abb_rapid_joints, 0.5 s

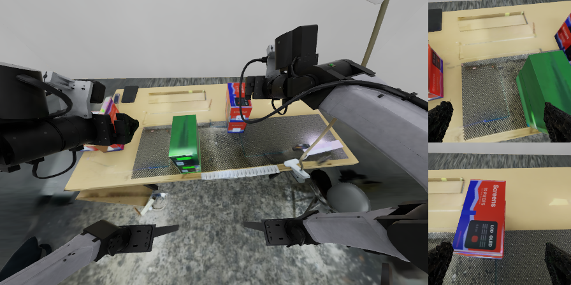R joints 19 91 89 -36 13 11, 445 -195 292, 80 4 -59, 4 -100 -2, 94. L joints -22 59 74 -56 -11 -11, 278 235 309, 76 -9 -64, -12 -99 1, 94. Camera 47 -14 566, 53 -3 -85, -4 -100 1
T_ROB_R: MoveAbsJ [19.0,90.5,89.1,-35.9,12.7,10.8], vmax, fine, tool0;
T_ROB_R: g_MoveTo 93.7;
T_ROB_L: MoveAbsJ [-22.1,58.7,74.1,-56.2,-11.4,-10.6], vmax, fine, tool0;
T_ROB_L: g_MoveTo 93.7;

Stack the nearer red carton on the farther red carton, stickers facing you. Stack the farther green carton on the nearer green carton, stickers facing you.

T_ROB_R: MoveAbsJ [17.5,82.1,85.2,-43.7,8.6,7.3], vmax, fine, tool0;
T_ROB_R: g_MoveTo 94.0;
T_ROB_L: g_MoveTo 94.0;
